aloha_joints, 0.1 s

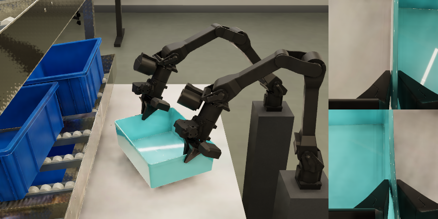R joints 19 130 107 -39 -7 -5, 512 -45 122, 39 27 -88, 45 -89 -7, 5. L joints -11 94 59 -31 -15 -36, 370 219 118, 42 18 -89, 47 -88 4, 4. Camera 428 1299 838, 1 -89 -46, -100 -1 0
[-0.186, 1.649, 1.028, -0.540, -0.257, -0.631, 0.05, 0.334, 2.272, 1.866, -0.686, -0.126, -0.085, 0.06]

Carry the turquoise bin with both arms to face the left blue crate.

[-0.184, 1.608, 1.118, -0.667, -0.254, -0.626, 0.00, 0.333, 2.255, 1.961, -0.793, -0.129, -0.087, 0.00]
